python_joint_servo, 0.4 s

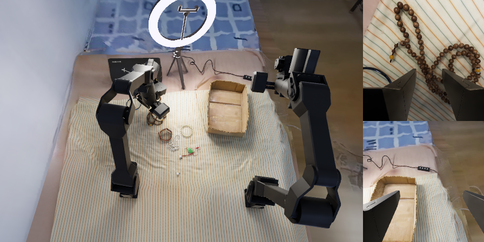R joints -3 69 71 -46 1 -1, 342 -254 270, 72 -7 -69, -7 -100 3, 86. L joints -6 111 73 -52 0 34, 346 197 22, 1 -1 -100, -64 -77 0, 35. Camera -138 40 831, 47 2 -88, 7 -100 2
right.servo_j([-0.061, 1.203, 1.243, -0.795, 0.026, -0.013])
right.gripper.move(0.086)
left.servo_j([-0.096, 1.941, 1.282, -0.904, 0.006, 0.597])
left.gripper.move(0.035)

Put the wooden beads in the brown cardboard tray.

right.servo_j([-0.123, 1.171, 1.222, -0.806, 0.034, -0.008])
left.servo_j([-0.097, 1.958, 1.262, -0.865, 0.006, 0.594])
left.gripper.move(0.024)
